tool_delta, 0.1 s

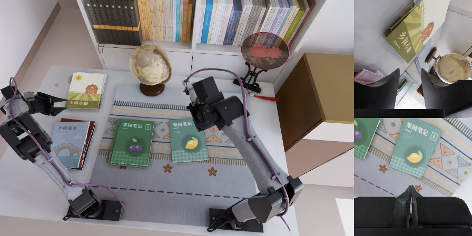R 94 703 381, -23 86 45, 89 0 46, 0. L -526 883 582, 37 64 67, 20 -76 62, 39. Camera 966, 2 87 50, 100 -2 0

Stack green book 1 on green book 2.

R500500500500500500500 L501517476505505506503
